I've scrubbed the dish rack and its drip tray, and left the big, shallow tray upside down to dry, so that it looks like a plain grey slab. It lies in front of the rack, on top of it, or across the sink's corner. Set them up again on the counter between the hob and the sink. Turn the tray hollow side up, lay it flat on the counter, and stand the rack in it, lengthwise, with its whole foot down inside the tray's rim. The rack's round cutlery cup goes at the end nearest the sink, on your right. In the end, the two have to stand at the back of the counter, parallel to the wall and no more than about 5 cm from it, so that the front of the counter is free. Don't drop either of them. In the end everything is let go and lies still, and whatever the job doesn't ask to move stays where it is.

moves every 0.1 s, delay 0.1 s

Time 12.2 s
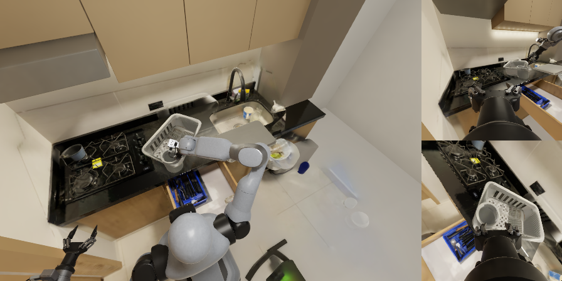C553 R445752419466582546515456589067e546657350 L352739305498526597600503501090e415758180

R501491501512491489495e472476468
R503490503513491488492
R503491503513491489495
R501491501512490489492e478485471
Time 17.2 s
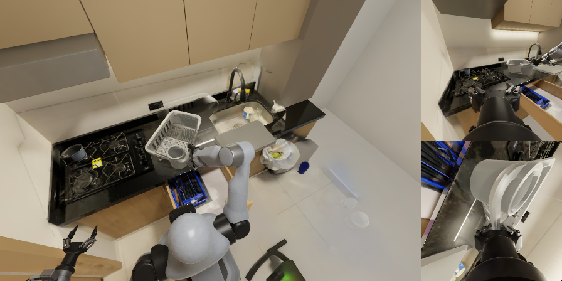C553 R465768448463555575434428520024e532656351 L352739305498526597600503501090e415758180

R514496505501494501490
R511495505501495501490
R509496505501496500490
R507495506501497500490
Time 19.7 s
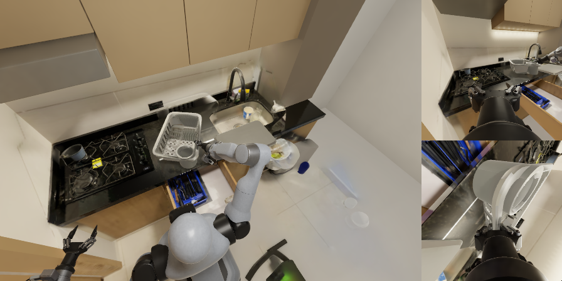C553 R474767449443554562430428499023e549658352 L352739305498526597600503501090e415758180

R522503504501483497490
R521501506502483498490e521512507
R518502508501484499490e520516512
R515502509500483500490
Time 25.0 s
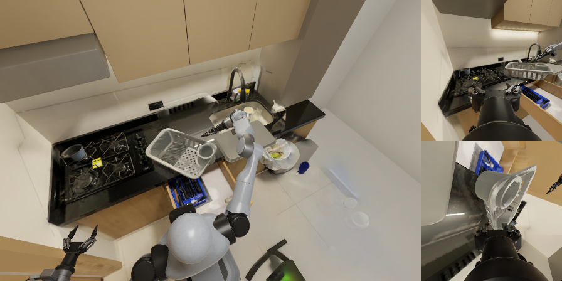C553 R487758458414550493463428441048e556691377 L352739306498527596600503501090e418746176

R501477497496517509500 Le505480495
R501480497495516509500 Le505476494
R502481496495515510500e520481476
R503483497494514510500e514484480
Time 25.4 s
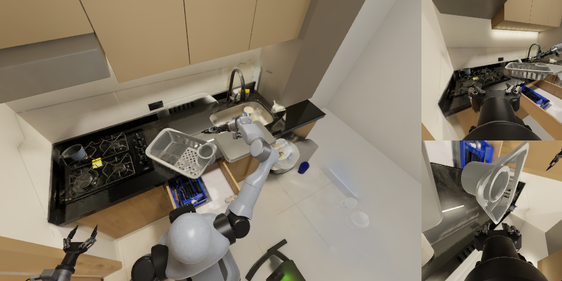C553 R488748459408537513462420455048e569684367 L352739306498527596600503501090e419742175

R506486497492513510500
R507486498492512513500 L501498503501502501500e498486498
R507486498492512513500 L501497506501504502500e493487499
R507488497491511513500 L501498509500504503489
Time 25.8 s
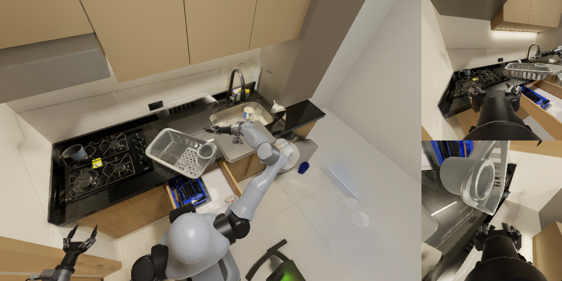C553 R491742459407523527469409471048e576681360 L352738306500525597600504499090e417740175

R506486497491510514500 L502497511501505504489
R509490498490509514500 L503497512502506504492
R509491497489508514500 L502497512502506504500
R510493497489506515500 L503496514502507505493
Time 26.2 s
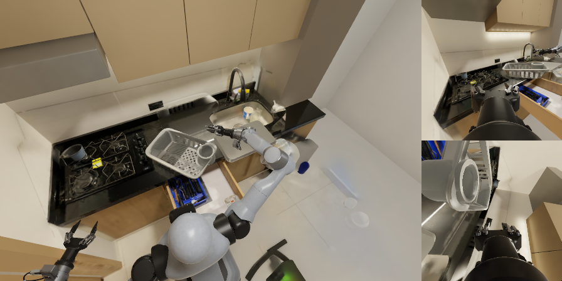C553 R494737459408508539487402488048e583683355 L353737311505524597599511492079e411739176

R510493496489505515500 L503495516502509505493
R511494497488505515500 L503495517502509505488
R511494497488504516500 L502495517502509506492
R512497497488503515500e521521491 L504495518502509506495
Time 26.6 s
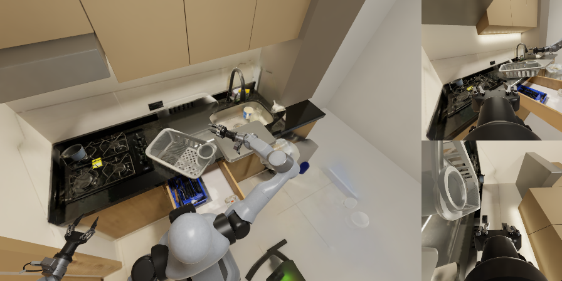C553 R499733458411493545510401504048e589687352 L354735317516522596596519480067e402739179

R513498497488503515500e524524490 L503495518503509506500
R512494496488501516500 L503495518503510506492
R512497495488500516500 L503495518502510506492
R514501497488500515500e529541484 L503495519502509506495
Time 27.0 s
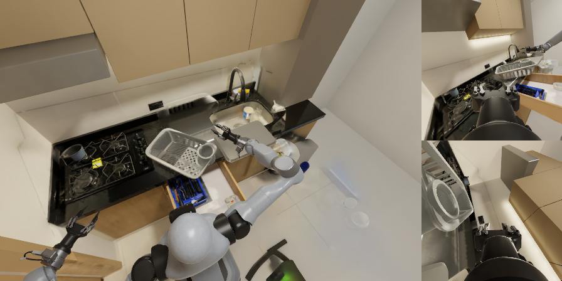C553 R505732457415482550532408521048e597698348 L355733324527520594590529468060e391738185

R514502496487500515500e538561476 L503495519503509506500
R515494497488500517500 L503495519503510506493
R513492496489499516500 L503496518502509506493
R515499495488498515500e515540482 L504497519502509506492
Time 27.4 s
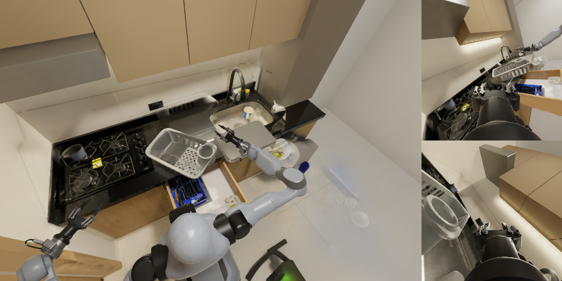C553 R511733456420473554551423538048e607714341 L357731332537520591582538458053e380736192

R516502495487498515500 L506498519502510506495
R515501495485499515500 L508500519502510506500
R510501495491497511500 L505501512502505503500
R511504494489498511500e505513488 L506502512502505503500
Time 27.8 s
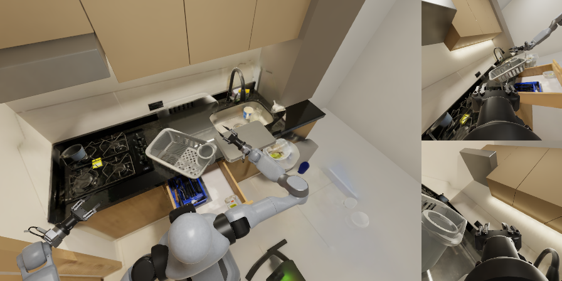C553 R517734454424470558562439549048e611723336 L359730339546521586574546450049e372734199

R509502496494497510500e504515492 L505501508501504502500
R512504495492496512500e504519490 L509503513501506503500
R517505495489495516500e505526487 L512504517502508505500
R522507494485495520500e505529486 L517507521502510506500
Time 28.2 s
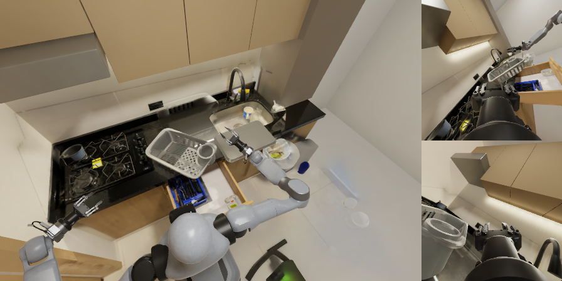C553 R520735453426468559566450556048e612728332 L362730344552521583566551445049e368733204

R525510494482495523500e505528484 L516508521502510506500
R524513493481494523500e504525484 L519511522502509506500
R522513493483495519500 L522513522502509506500
R521512495486496514500 L524515522502510506500
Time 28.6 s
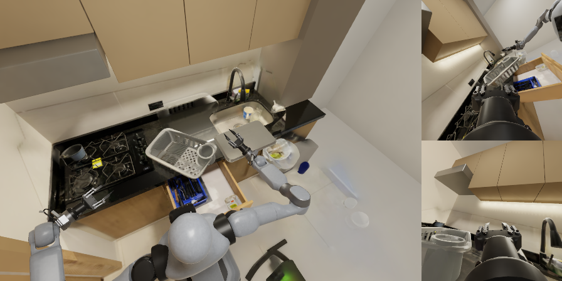C553 R530739451432462563571486569048e614735326 L370734352560524576554559440049e361730213

R521511494486496513500 L524515523502510505500
R521512495486497513500 L523515522501509505500
R521511494486497514500 L524516522501509506500
R520511493486496514500e501519479 L525515523502510506500
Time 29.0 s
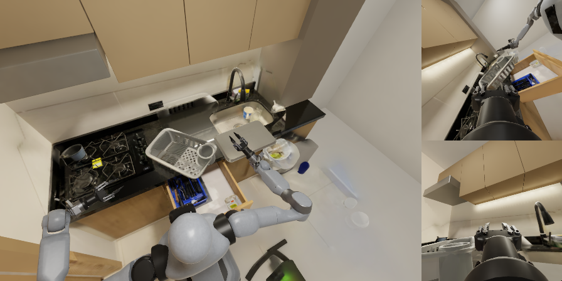C553 R538744449436462567567515572048e615741319 L379739361567528569539565435049e356728223

R521512494487497513500e501519478 L525515522502510505500
R523513494486498514500 L524515522502510505500
R523515494486497513500 L524516522502509505500
R523515493486497513500 L524516522502509505500
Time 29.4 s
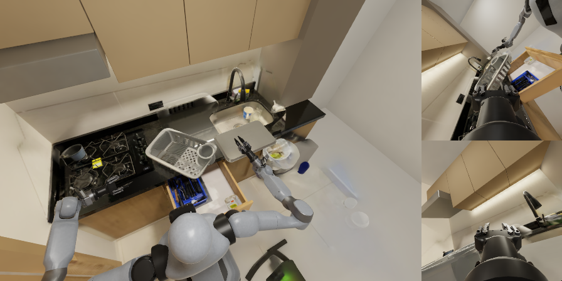C553 R547750446440465572558543569048e615746311 L388744371573531561525571434049e351725236

R525515494486498513500 L524516521501510506500
R525515493485498513500 L524515522501510506500
R525515493485498513500e502496484 L524515523502509505500
R526517492486499512500e502494486 L524516522502509505500
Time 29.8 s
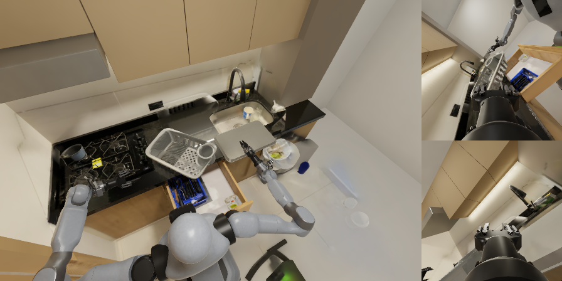C553 R557757443444470577545567559048e615748303 L398749380577537552509574434049e348723250

R528521492486499512500 L524516521502510505500
R530521492487499511500 L521513519502509505500
R530521492488500509500 L518513517501507504500
R526518494490501507500 L515510514501506503500e501509524
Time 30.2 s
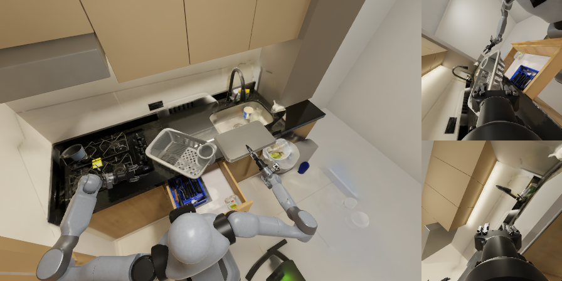C553 R568766440447476581531584545048e615747298 L406754388580542543495576435049e348723263

R526519494491501507500 L515509512501505502500e501512522
R528521493491500508500 L515507512501505502500
R530524492490501508500e501492496 L515509512501506503500
R519516495493501504500e501492498 L510506508501504501500
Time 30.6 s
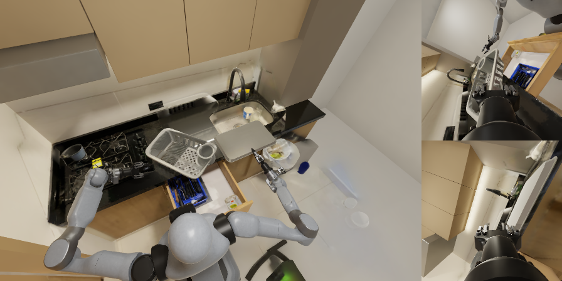C553 R578774437450482585521592532048e615746295 L411757393580546538486577438049e348725272

R515519496492500505500 L510506508501504501500
R517522498490500508500 L511508509501504502500e503511518
R517525498490501506500 L513507508500505502500e503513518
R510521500491501505500 L510506507500504501500
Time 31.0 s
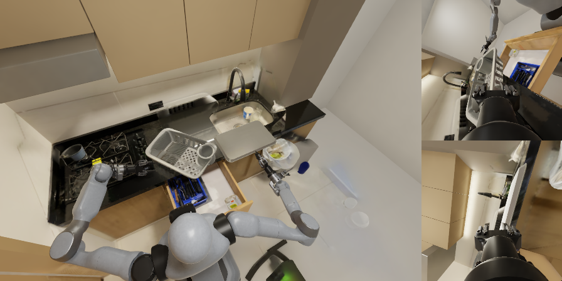C553 R584782436452488587513597520048e615744296 L415760396581548534480577439049e350726278

R505519502492500506500 L509505507501503501500
R502516502493500505500e501495509 L508505505
R502513502494501504500e501496507 L507504504500502500500
R501510501496500502500 L506504503
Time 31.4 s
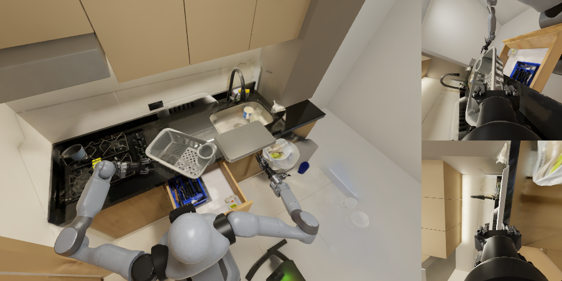C553 R586789437453493588505599510048e616743297 L417761399581549533477577440049e351728283

R499508501497500502500 L506504502500503500500e502509508
R500506502498500502500 L506504502e502510508
R499505501498500502500 L506503503501502500500
R500504502498500502500 L505503502
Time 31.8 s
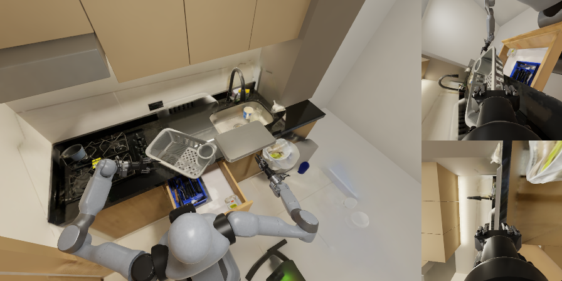C553 R586792437453495588503600507048e616743299 L418762400581550531475577441049e351730285

R499504502498500502500 L505503502
R499505502498500502500e499506498 L506504502500502500500
R500505501498500502500e499507497 L506504502
R501502500 L504503500
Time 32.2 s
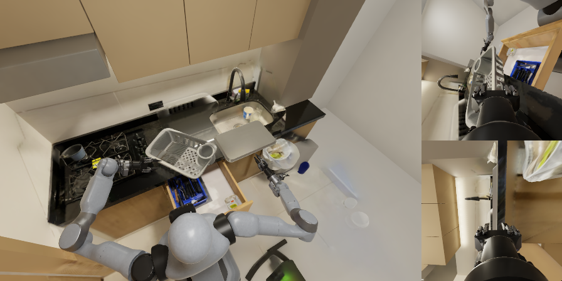C553 R585794438453497588500600503048e616744299 L420762401581551531474577442049e352730287

L502502499
L502502499
L502502499
L502502499
L502502499
L502501499
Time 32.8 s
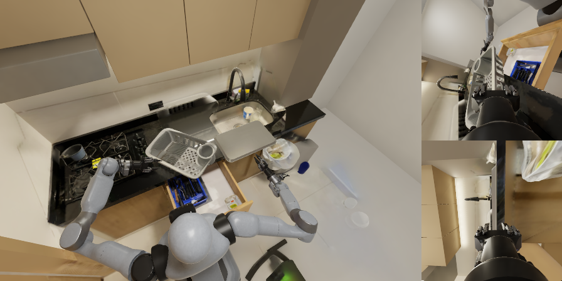C553 R585794438453497588500600503048e615745299 L420762401581551530473577442049e352730287

hold
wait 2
R494500508 L509505504500502500495
R489500515 L517509508499503500495
R484498523500499499493 L524515511498503500491
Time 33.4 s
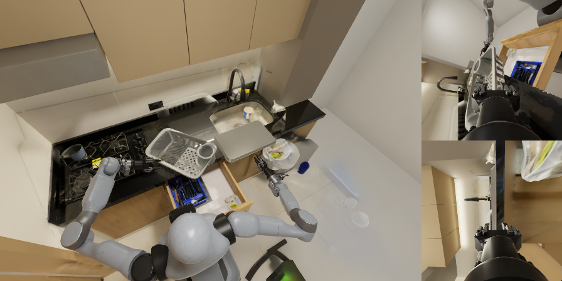C553 R583794441454497589499600503048e615745301 L424764402582550528472577442045e353731290

R485499525499499499493 L522515511499501500493
R490498517500500500494e498510509 L515511507
R494499511e497514502 L512509504499500500493
R496500509 L513509505500500500494
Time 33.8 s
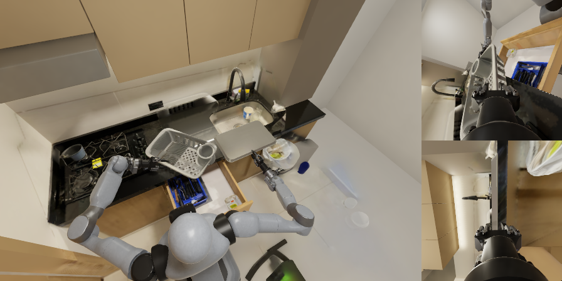C553 R579794448453498588499600502041e615747307 L431768406582550526472576442037e355733295

R495499510 L514510504
R496500509 L511508503
R498500505e497512497 L505504502
R500500502500500499460e497515492 L504504502
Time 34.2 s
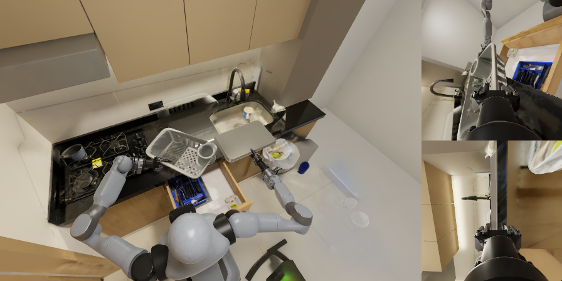C553 R577794451453498588500600502040e614750308 L436771407583550526472577442033e356734297

R502497501501500500460 L504504502
R501498501500500500472 L505505502
R501502500499500499479 L505504502
R501502500499500499479e498508495 L504503502
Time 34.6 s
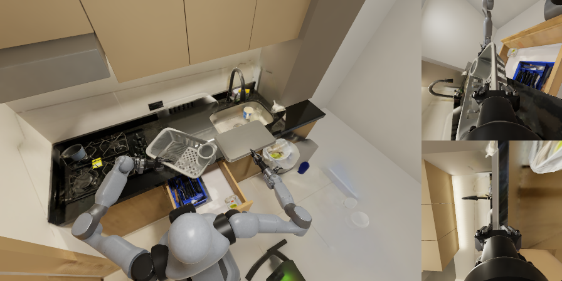C553 R577793451453497588499600503022e613753306 L438773408582550526472577442033e357735298

R501502500500500499479e497510494 L504503501
R501502499 L504504501
R500502499 L503503501e501494503
R500502500 L501502501499500501468e500493502
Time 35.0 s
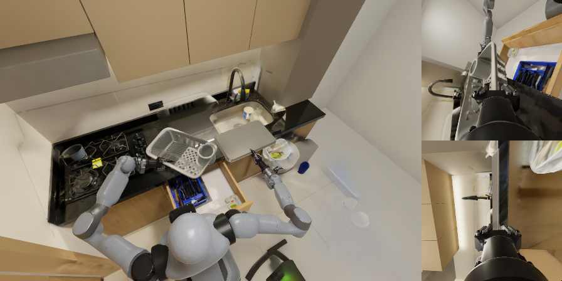C553 R577793451453497588500600503022e613754305 L439774408583550526472577442033e357735299

R500502500 L499501500499500501468
R500502500 L500499501500500500475
R500502500e497509496 L500499501500500500475
Re497509496 L500499501500500500475
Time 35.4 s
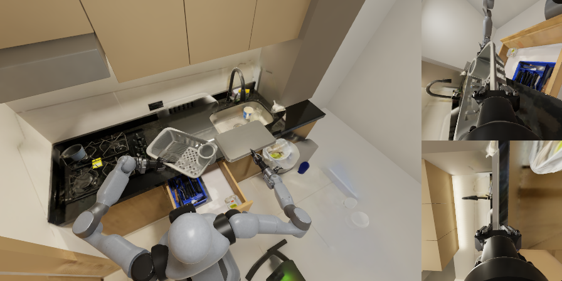C553 R577793451453497588500600504022e613755305 L439774408582551525471576442026e357733299

hold
hold
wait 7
R499493500502500502490 L499490503501498500490
R499484500505500504490 L498481506501497500490
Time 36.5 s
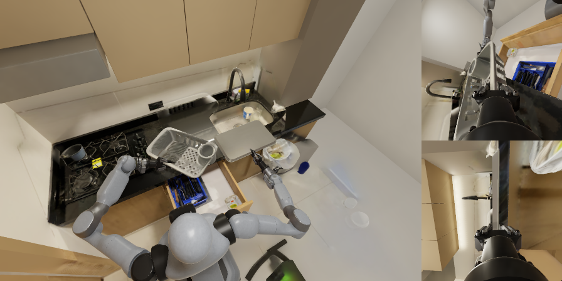C553 R577793451453497588500600504022e612757304 L439774408582552526471575441026e357732300

R499468501511500506490 L498469510501496499490
R499454503515499508490 L500460513501496499490
R499446503517500509490 L501455515502495499490
R501445502517501508490 L502454517502495499490
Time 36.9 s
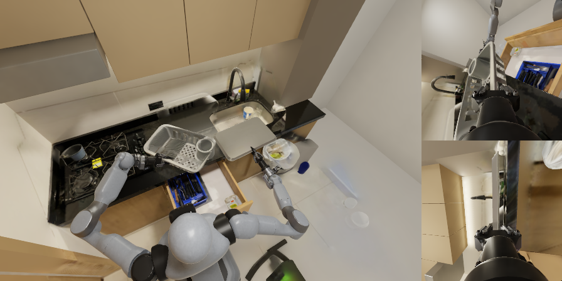C553 R577780451454479586492598520022e611760304 L438762413580552531475575439026e358728301

R500444499517502506490e498504503 L501455521502493499490
R500442497517503504490e500501501 L501456527501491500490
R496439493517504500490 L501458533501488499490
R495436491518505498490 L501459538502486499490
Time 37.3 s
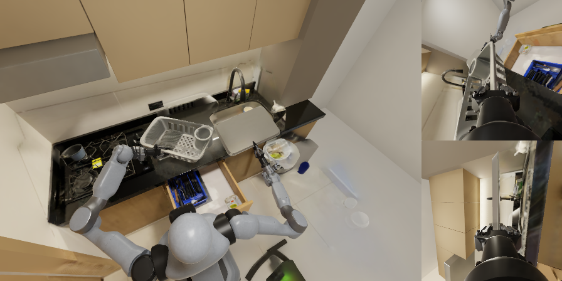C553 R577762450458460582491591540021e610763305 L438747423575552541484575436026e360721304

R493435489519504496490 L500461541502486499490
R491437490519504495490 L500461542502486500490
R491437490519505495490 L500460543502485500490
R489438489519505494490e503492508 L500460542502485500490
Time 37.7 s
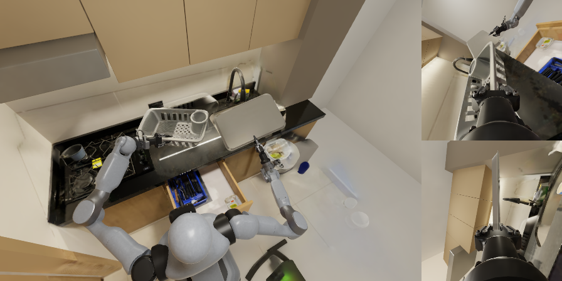C553 R574741447460446574503580560021e610763305 L438734440564552556498575434026e366714311

R489440489518505494490e504490509 L500461542502485500490
R488443489518506493490 L499461542502485500490
R489447489518507493490 L498462542502485500490
R489447489518507494490 L497462543502484500490
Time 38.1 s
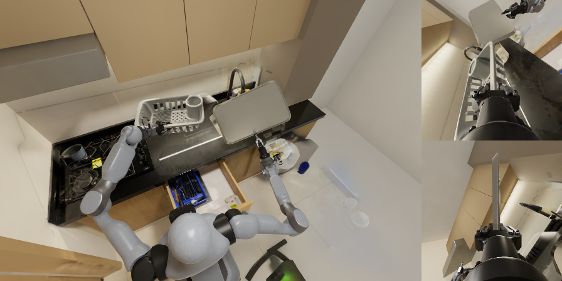C553 R570722444460435565519563575021e611760308 L438721456550552569512575435026e376706320

R489449488517507493490 L497464540502485500490
R489450488516508493490e504487511 L497465538501486500490
R490454489515508493490e504485511 L496472531501489500490
R489463490513506493490 L496478522502492500490
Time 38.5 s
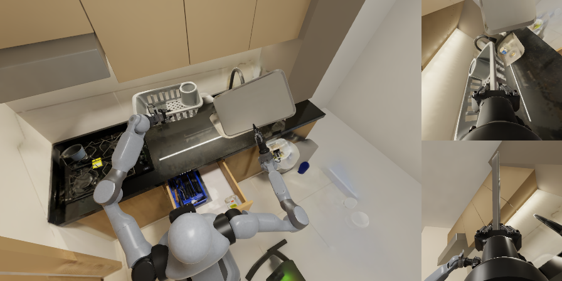C553 R566705441459428556536543583021e611758311 L439710471537552577524575438026e389700328

R493473492510505496490 L495485514501494500490
R495476493509505497490 L495490507501497501490
R494477493508504497490 L498493502
R494478493507503497490 L498496501
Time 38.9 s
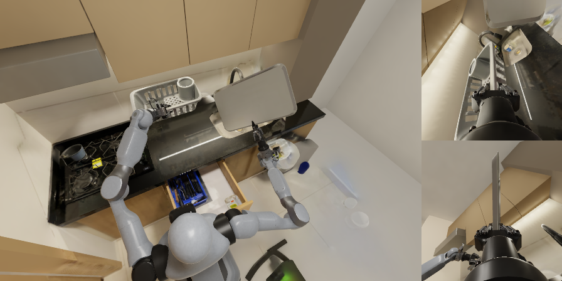C553 R563699440458425551545532583021e612755314 L438707474533552579527575440026e394697331

R496480493506503498490 L498496501
R497484493505502499490 L498496501
R497486493505501499490 L499496501
R497487494505501499490e502493503 L499496500
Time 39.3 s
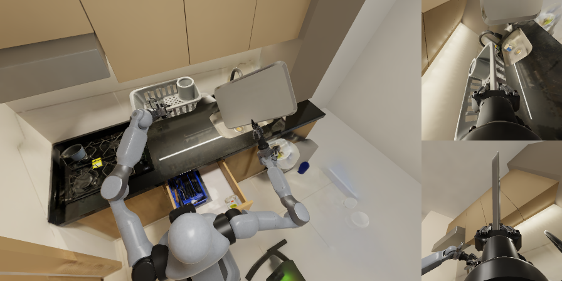C553 R562695439458424550550526583021e612754315 L438707474533552579526575440026e394697331

R497486495504501499490e502493503 L500497500
R498487495504501499490
R498487495504501499490
R497488494504501499490
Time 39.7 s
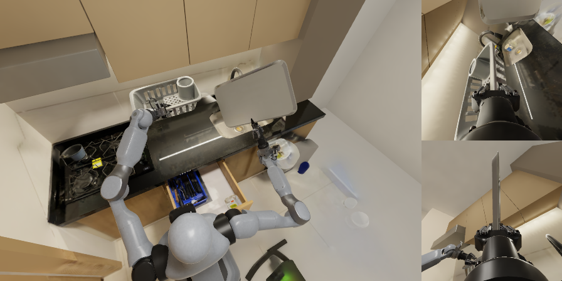C553 R561693439457423548552522582021e613753315 L438706474533551579526576440026e394697331

R499489495503500500490
R499491495
R500492496
R500492496
R500492496
R499492495
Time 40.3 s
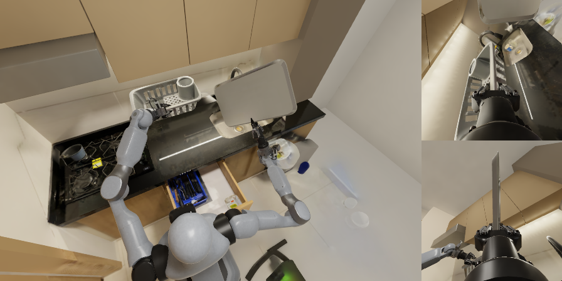C553 R561692439457423547553521582021e613752316 L438706474533551580526576440026e394697331

R500494496
R500497498
R500498499
hold
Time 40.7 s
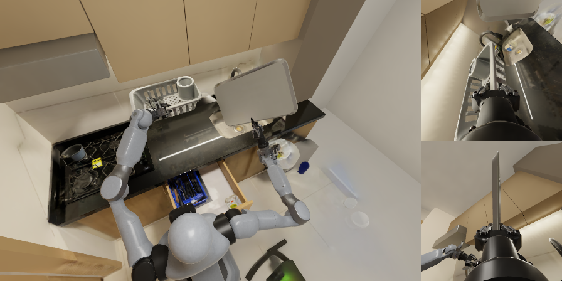C553 R561690438457422546553520583021e613753316 L438706474533551580526576440026e394697331

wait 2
R499495496503502498490
R498490492506504496490
R497485488509505494490
R496483487511505493490
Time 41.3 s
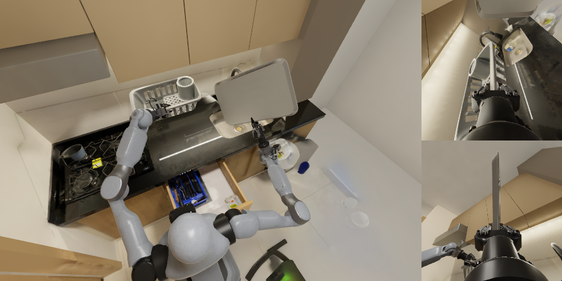C553 R560687435455421542557511581021e613752316 L438706474533551580526576440026e394697331

R496481485513507491490
R496481485514509490490
R496485486513510490490
R495490489511510489490
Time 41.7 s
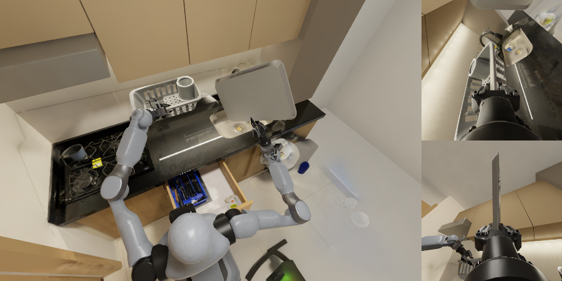C553 R557680428448421532566486574021e613752317 L438706474533551580526576440026e394697331

R495496492510511489490e498509498
R496500493510512488490e497512498
R496504495509511488490
R495507497508511488490
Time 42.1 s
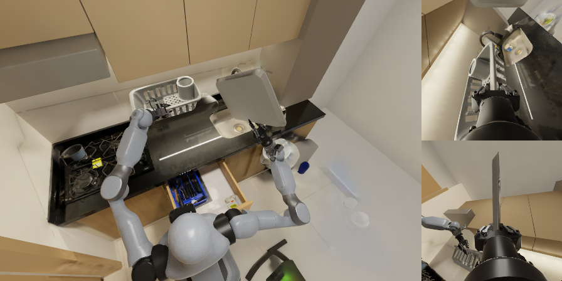C553 R553680425438428530572463559021e612754315 L438706474533551580526576440026e394697331

R494513500506512487490
R493518501505512486490e495517493
R492521502505511486490e494519495
R494521504504510487490
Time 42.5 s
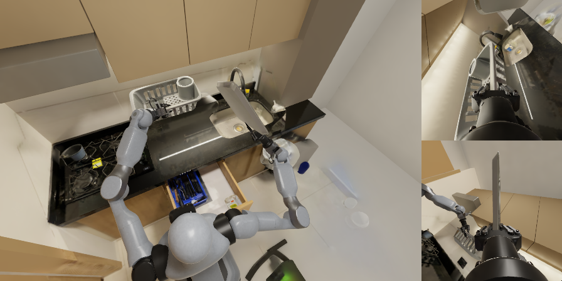C553 R550688426429440536570443543021e612757313 L438706474533551580526576440026e394697331

R491526506503509485490
R492529507502509484490
R492532508501509485490e496511494
R492532509500509485490e496512495
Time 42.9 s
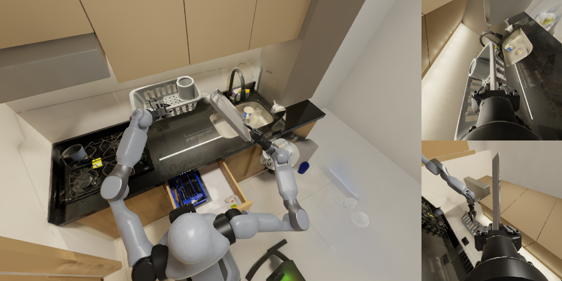C553 R545701429421457545559426532021e611760310 L438706474533551580526576440026e394697331

R495518505500505491490
R495518505500504491490
R494528509499505488490
R494524507499504490490e498505499
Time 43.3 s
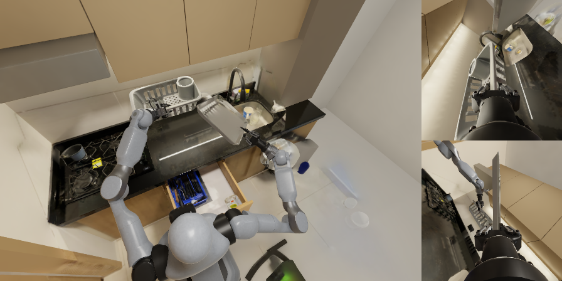C553 R542712432419472551547417529021e610762309 L438706474533551580526576440026e394697331

R495523507499504490490e499504500
R493529509498504488490
R493528509497503490490
R492527509497502490490
